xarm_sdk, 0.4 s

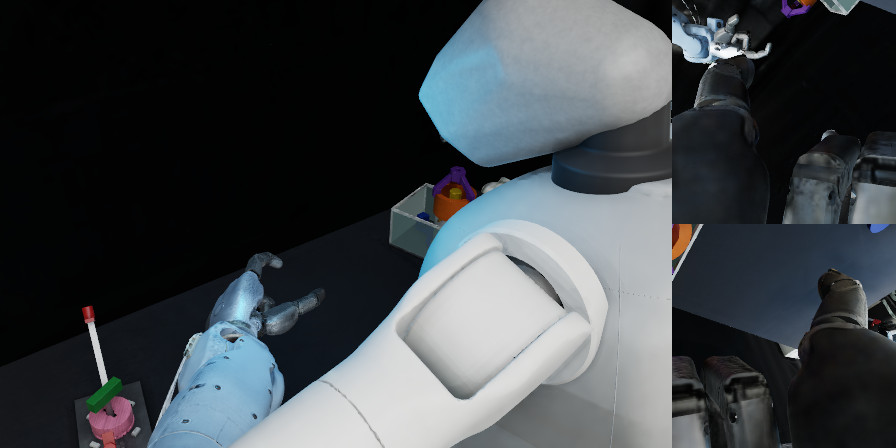R 425 -353 277, -4 34 -94, -100 -4 2, 92, tips -67 -40 198, -68 -147 199, -27 -76 98, -7 -80 92, 11 -87 83. L 365 129 232, 9 -91 -40, 100 8 4, 75, tips -59 54 199, -60 143 200, -22 76 100, -3 78 94, 16 85 83. Camera -194 547 797, 63 -56 -55, -66 -75 0
right.set_servo_cartesian([425.1, -353.1, 277.2, 178.6, 20.0, -88.1])
right.set_gripper_position(821)
right.move_thumb(-67.3, -39.9, 198.5)
right.move_index(-68.4, -147.0, 199.4)
right.move_middle(-27.3, -75.6, 98.0)
right.move_ring(-7.1, -79.9, 92.4)
right.move_little(10.7, -87.2, 83.3)
left.set_servo_cartesian([365.1, 128.5, 231.6, 174.4, 66.6, 89.6])
left.set_gripper_position(661)
left.move_thumb(-58.9, 54.3, 199.4)
left.move_index(-59.6, 143.0, 199.7)
left.move_middle(-22.1, 75.8, 99.6)
left.move_ring(-2.6, 77.6, 94.4)
left.move_little(15.8, 84.6, 83.3)

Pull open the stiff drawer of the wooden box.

right.set_servo_cartesian([420.5, -352.5, 281.5, 178.5, 20.0, -87.3])
right.set_gripper_position(850)
right.move_middle(-27.2, -75.5, 98.1)
right.move_little(10.6, -87.3, 83.2)
left.set_servo_cartesian([364.9, 128.4, 231.5, 174.4, 66.6, 89.6])
left.set_gripper_position(675)
left.move_thumb(-58.8, 55.0, 199.5)
left.move_index(-59.4, 142.6, 199.7)
left.move_middle(-22.1, 75.8, 99.7)
left.move_ring(-2.7, 77.7, 94.4)
left.move_little(15.7, 84.7, 83.2)
